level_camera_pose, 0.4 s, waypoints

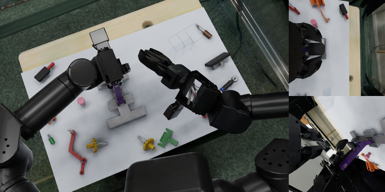R 12 842 390, -67 27 69, -66 -65 -38, 15. L -113 975 360, -10 97 24, 93 0 37, 63. Camera 1046, 1 96 28, 100 -1 0
R503711348433527569434435462015 L472744340490597524593500537063

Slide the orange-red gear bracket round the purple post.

L473728337490597524593500537064
